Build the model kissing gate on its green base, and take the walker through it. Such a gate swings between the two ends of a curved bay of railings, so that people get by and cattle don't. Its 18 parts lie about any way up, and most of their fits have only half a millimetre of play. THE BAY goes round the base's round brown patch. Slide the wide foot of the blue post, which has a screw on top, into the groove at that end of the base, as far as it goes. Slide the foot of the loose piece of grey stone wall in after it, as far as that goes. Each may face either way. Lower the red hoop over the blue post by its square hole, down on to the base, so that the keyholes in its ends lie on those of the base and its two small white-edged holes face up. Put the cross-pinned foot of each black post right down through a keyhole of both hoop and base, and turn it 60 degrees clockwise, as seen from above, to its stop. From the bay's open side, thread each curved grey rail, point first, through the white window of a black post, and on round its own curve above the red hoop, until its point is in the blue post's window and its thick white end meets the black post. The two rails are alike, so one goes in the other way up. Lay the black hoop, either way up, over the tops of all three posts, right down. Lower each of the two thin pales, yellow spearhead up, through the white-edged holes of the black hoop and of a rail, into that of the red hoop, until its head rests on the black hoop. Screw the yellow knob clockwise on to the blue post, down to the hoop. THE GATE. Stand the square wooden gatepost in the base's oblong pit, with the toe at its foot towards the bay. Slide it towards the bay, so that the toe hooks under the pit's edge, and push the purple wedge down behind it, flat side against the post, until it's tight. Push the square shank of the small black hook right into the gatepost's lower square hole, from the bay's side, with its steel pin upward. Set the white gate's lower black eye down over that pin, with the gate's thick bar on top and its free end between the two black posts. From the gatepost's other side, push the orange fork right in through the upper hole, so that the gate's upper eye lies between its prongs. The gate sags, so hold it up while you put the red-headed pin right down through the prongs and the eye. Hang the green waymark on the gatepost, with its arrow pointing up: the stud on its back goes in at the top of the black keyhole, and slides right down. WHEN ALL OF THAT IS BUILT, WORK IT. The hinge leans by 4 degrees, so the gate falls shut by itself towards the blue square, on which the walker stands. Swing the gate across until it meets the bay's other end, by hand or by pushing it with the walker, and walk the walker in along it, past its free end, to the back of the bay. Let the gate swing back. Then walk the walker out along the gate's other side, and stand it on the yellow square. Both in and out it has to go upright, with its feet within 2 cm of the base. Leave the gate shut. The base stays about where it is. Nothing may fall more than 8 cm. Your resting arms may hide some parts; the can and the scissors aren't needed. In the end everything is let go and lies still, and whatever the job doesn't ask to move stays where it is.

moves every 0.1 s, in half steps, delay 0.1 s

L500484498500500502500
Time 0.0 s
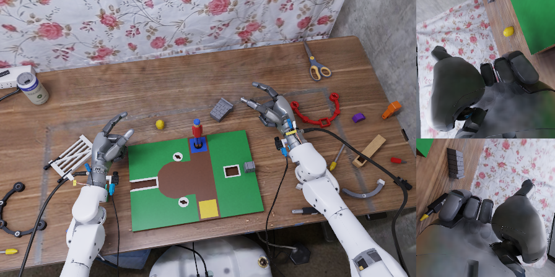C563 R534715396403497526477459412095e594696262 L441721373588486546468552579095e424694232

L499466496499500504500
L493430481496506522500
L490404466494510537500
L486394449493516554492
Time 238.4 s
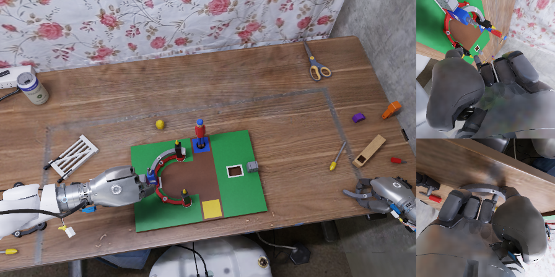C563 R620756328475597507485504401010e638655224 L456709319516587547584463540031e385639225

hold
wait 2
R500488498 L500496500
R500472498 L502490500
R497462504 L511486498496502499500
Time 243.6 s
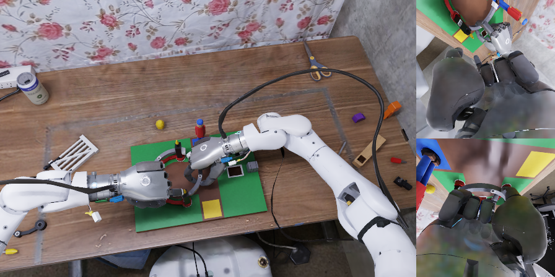C563 R493738335488596476593502463010e585675295 L474707314523595523584469544031e390654235

R501502496
hold
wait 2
R499500496502502500493
R499498494502506500493
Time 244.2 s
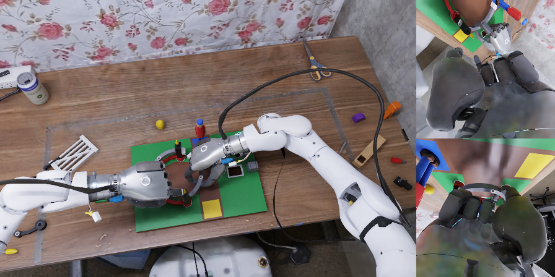C563 R493739334489597477593502463010e587675294 L474707314523595523584469544032e390654235

R497500491500512502493
R496500489500514502493
R496500487500514500493
R494496487502514498493
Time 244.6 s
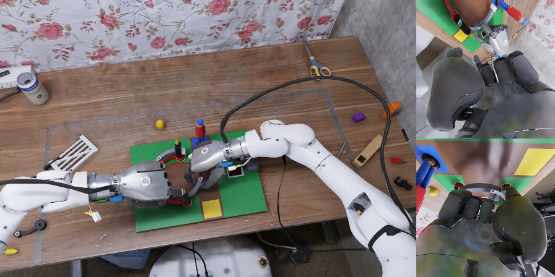C563 R492739333487597478590502456010e593678289 L474707314523595523584469544032e390654235

R494496487502514498493
R494498487502512500493
R495500491500510500493
R497500493500510500493
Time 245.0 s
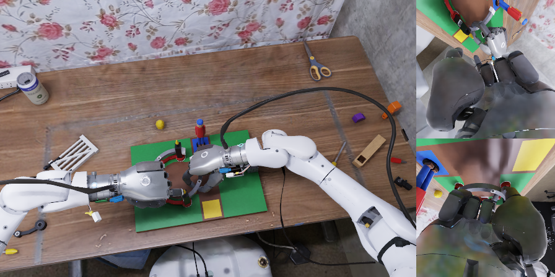C563 R491738331486597480585502448010e598681283 L474707314523595523584469544032e390654235

hold
hold
hold
hold
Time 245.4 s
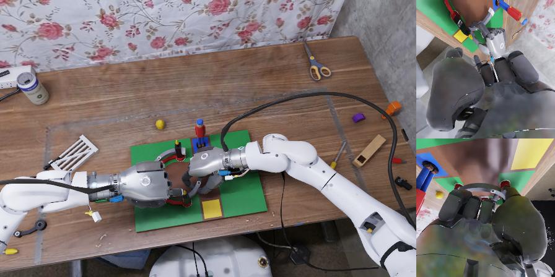C563 R490738330485597481583502445010e599682280 L474707314523595523584469544032e390654235

R502500500502506500508
R502498498502510500500
R497500491500514500500
R494500489500516500500
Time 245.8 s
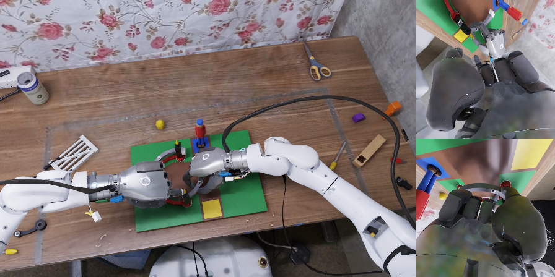C563 R491738330484597483580502440010e601683278 L474707314523595523584469544032e390654235

R489500484500520500500
R485500481502524498500
R485500481502524500500
R485500481500524502500
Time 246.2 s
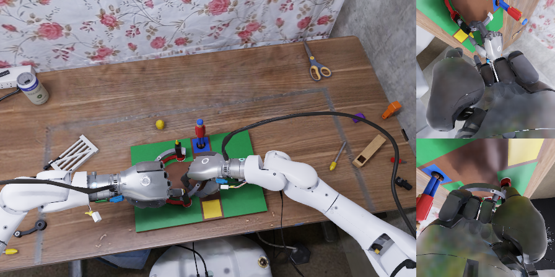C563 R489738328483598486570503429010e604687270 L474707314523595523584469544032e390654235

R488500486500518500500
R490500488498510500500
R493500493
R496500497
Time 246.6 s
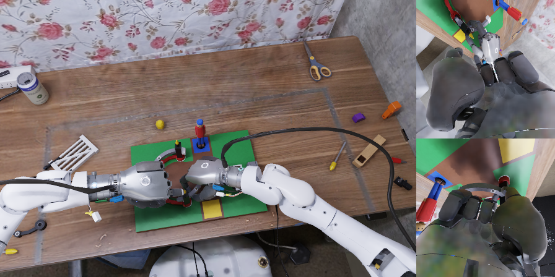C563 R487738326482598488562502422010e605690264 L474707314523595523584469544032e390654235

hold
hold
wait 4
R500500498500500500519
R500500498500500500519
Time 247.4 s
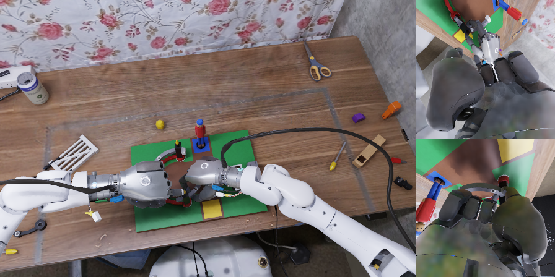C563 R487738326481598488562502421013e604690264 L474707314523595523584469544032e390654235

R500500500500500500509
hold
hold
hold
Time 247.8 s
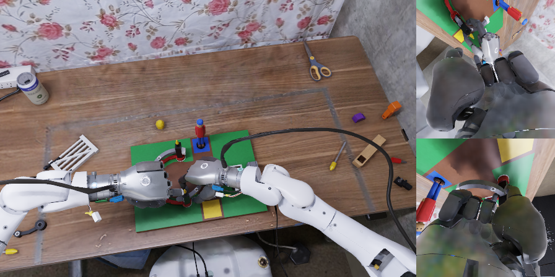C563 R487738326481597488562502421023e604690264 L474707314523595523584469544032e390654235

hold
R502492500
R502484502
R505476505
R507472507
R509464510
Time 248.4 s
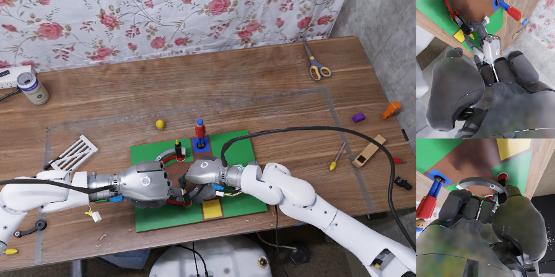C563 R487735326481597487562502421023e605689264 L474707314523595523584469544032e390654235

R509458510
R509466510
R505478507
R504490503
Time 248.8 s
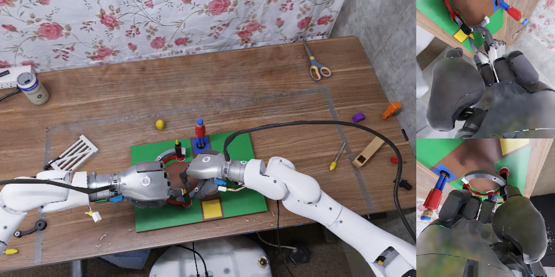C563 R488729327481597488562502421023e606688265 L474707314523595523584469544032e390654235

R504496503
R504498503
hold
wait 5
R499490504500494498500
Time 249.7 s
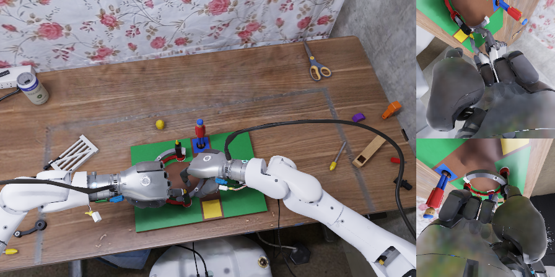C563 R489728327481597488562502421023e606687266 L474707314523595523584469544032e390654235

R501480506501490496500
R504478523504470487500
R505484531504450478500
R506486550504444474500
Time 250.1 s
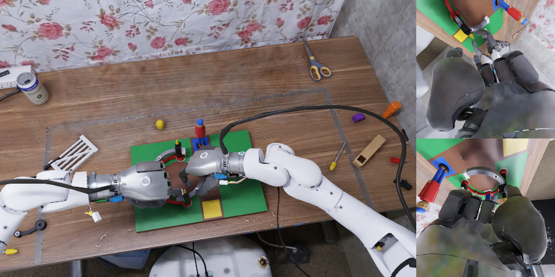C563 R490726328490598486574497433023e603683275 L474707314523595523584469544032e390654235

R504492551504444474500
R504502547506448475500
R505506541504452476500
R505512531501460480500
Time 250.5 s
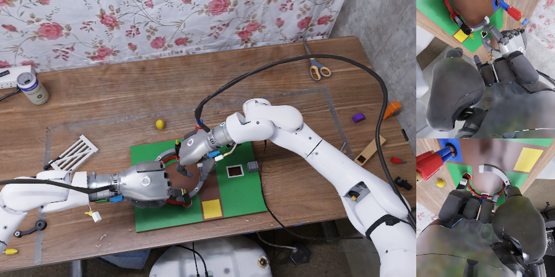C563 R491724335510599488592486462023e590672295 L474707314523595523584469544032e390654235

R508518528503468482500
R510522516502482488500
R507520507501492492500
R504514501
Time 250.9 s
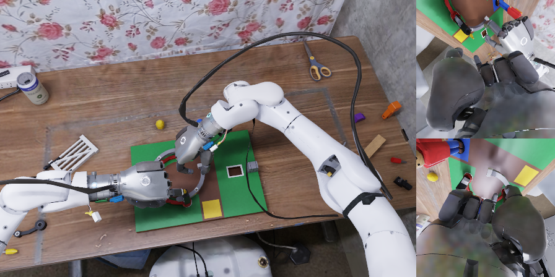C563 R492727340524597494596476485023e573661306 L474707314523595523584469544032e390654235

R498506498
hold
hold
hold
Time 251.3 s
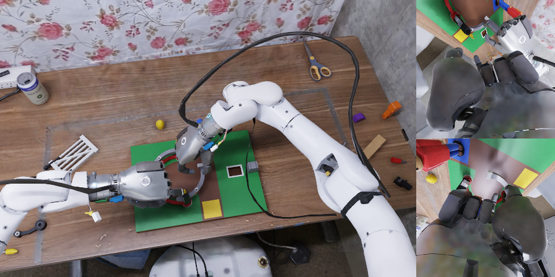C563 R493728340525597494596475485023e571661306 L474707314523595523584469544032e390654235

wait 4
R502506498499500506500
R505514497496498512500
R513530496497500508500
R512542498
R507536495
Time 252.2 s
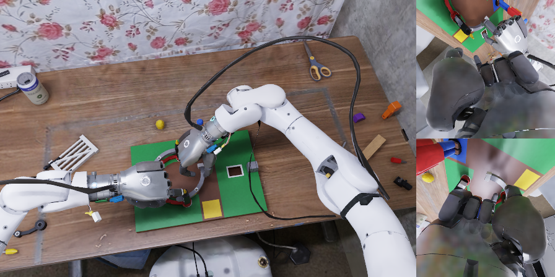C563 R493732339520598494597479487023e571662306 L474707314523595523584469544032e390654235

R507530497e504496501
R502522498e505492505
R512526500
R510522500
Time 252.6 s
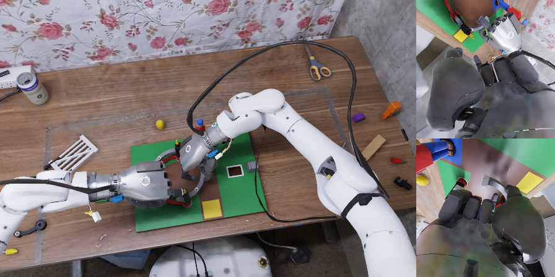C563 R494738339519598493597480487023e572663305 L474707314523595523584469544032e390654235

R506516499
R504510499
R500504498
hold
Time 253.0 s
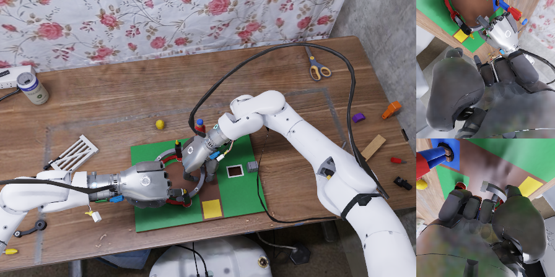C563 R495741339520598493597479486023e571663305 L474707314523595523584469544032e390654235

hold
hold
R500502498500500502474
R500502498500500502474
R502500498500500500492
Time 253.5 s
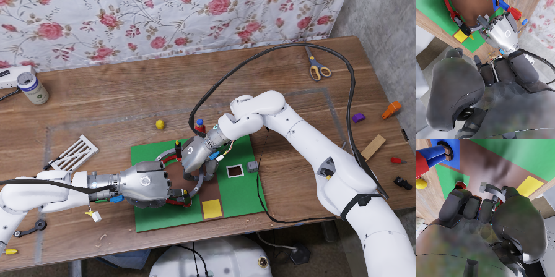C563 R495741339519598493597480486010e571663305 L474707314523595523584469544032e390654235

R502500498500500500492
R502502498500500500492
R500502500
hold
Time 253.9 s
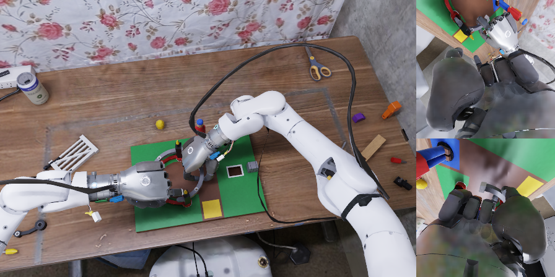C563 R495741339519598493597480486010e572663305 L474707314523595523584469544032e390654235

hold
hold
R498496500506498499508
R496490501513498496500
R495492491511512498500
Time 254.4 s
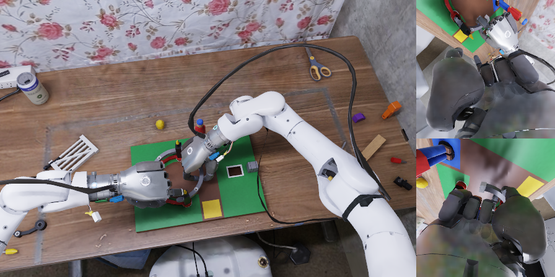C563 R495741339520598496597480486010e574664304 L474707314523595523584469544032e390654235

R495494483506524499500
R494498475502530500500
R491498472500532502500
R490498474500530502500
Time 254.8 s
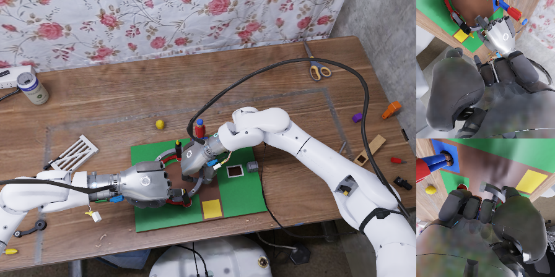C563 R494740336521598497593479469010e585671298 L474707314523595523584469544032e390654235

R490498476500528502500
R490498484502520502500e528514476
R496496489502514502500e521506485
R499498496
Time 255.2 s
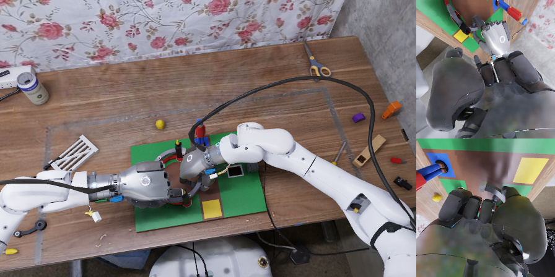C563 R492740332520598493586480453010e592676291 L474707314523595523584469544032e390654235

hold
hold
hold
R498498498504502503500
R498496498510504504500
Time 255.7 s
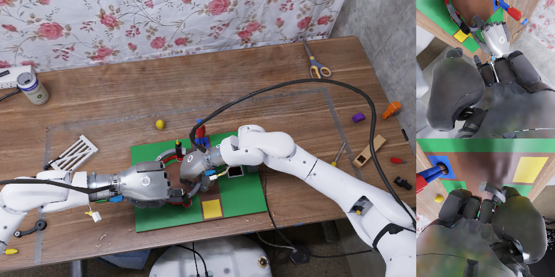C563 R492740332519598494585480451010e594677290 L474707314523595523584469544032e390654235

R494498489508516501500
R489498484504528501500
R485498479502532502500
R483500479502532502500
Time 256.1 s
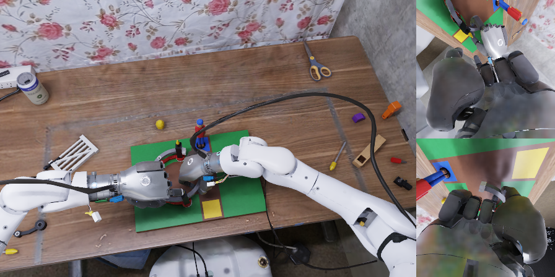C563 R491740330518598495577483439010e596680285 L474707314523595523584469544032e390654235

R483500481500528500500
R483500481500526502500
R488498488500520502500
R489500490500512500500
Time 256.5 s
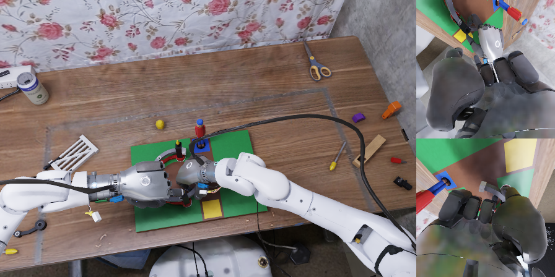C563 R488740327517598492565483426010e596686279 L474707314523595523584469544032e390654235

R494498497
R496498497
hold
hold
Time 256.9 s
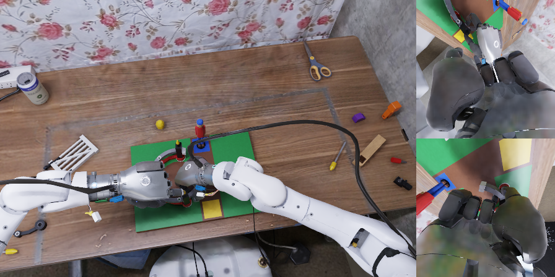C563 R487740326516598491561483422010e594687277 L474707314523595523584469544032e390654235

R500498500502500500519
R500498500502500500519
R500500502500500500509
hold
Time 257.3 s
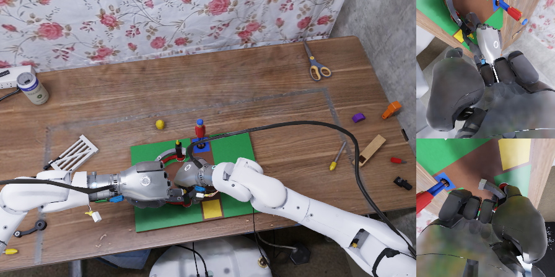C563 R487740326516598492561483422023e594687277 L474707314523595523584469544032e390654235

hold
hold
hold
R503492505
R507486507
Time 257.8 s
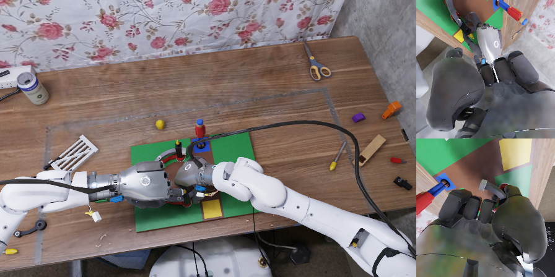C563 R487740326516598491561483422023e595687277 L474707314523595523584469544032e390654235

R512480514
R515478519
R516472523
R520468526
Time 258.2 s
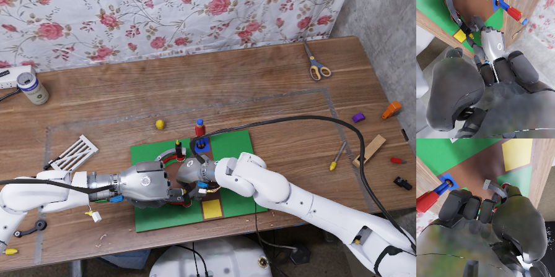C563 R489737328516598491561483423023e596686279 L474707314523595523584469544032e390654235

R516472523
R511482516
R505492507
R503496505
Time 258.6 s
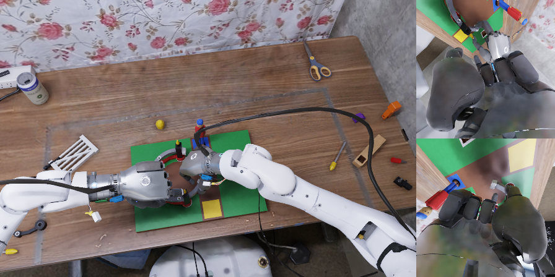C563 R491733331516598491561483423023e597684280 L474707314523595523584469544032e390654235

R504498503
R504498503
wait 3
R501488506497494508500
R504476511494488513500
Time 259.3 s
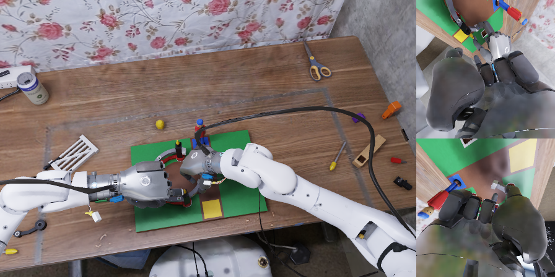C563 R491732330515598491562483423023e598683281 L474707314523595523584469544032e390654235

R515472531492480523506
R518474539486470532506
R525486547485470532500
R522492548487474528500
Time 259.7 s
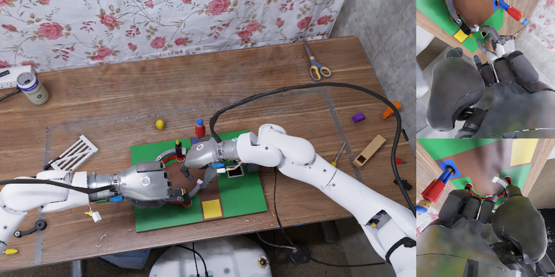C563 R493727333499599483578491438028e601678284 L474707314523595523584469544032e390654235

R513506531491484519500
R504518513494490511500
R500514500497494504500
R498506500
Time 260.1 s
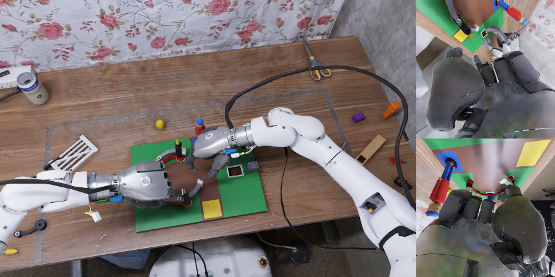C563 R495727339488597477586498448028e598675289 L474707314523595523584469544032e390654235

hold
R496502497
R496504497
R496504497
hold
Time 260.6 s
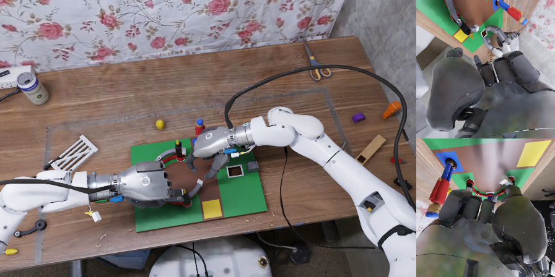C563 R495727339489597477586498449028e597675290 L474707314523595523584469544032e390654235

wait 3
R501512496496502501500
R503522494492504501500
R502538488494504499500
R496544485
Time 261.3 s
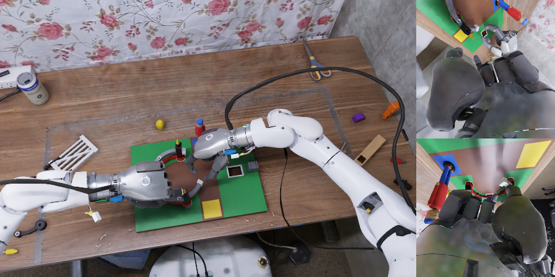C563 R495730338488596475585497447028e596676289 L474707314523595523584469544032e390654235

R496540485
R498532488
R497524491
R497520491
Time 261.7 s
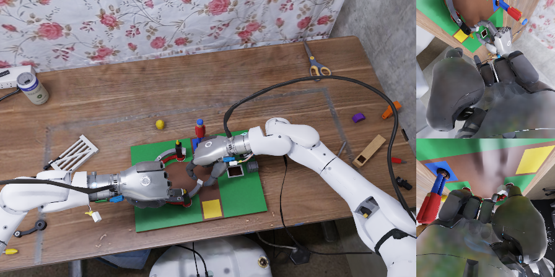C563 R494737336488596475585496447028e596678288 L474707314523595523584469544032e390654235

R499512494
R500506498
hold
hold
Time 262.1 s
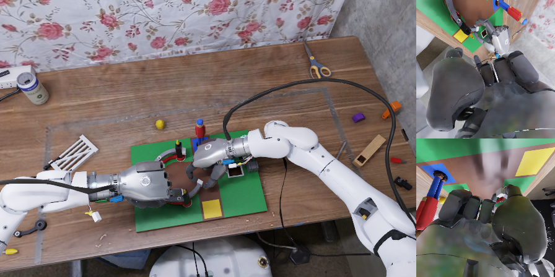C563 R494739335488596474585496447028e595679287 L474707314523595523584469544032e390654235

hold
R500500498500500500470
R500500498500500500470
R500500500500500500487
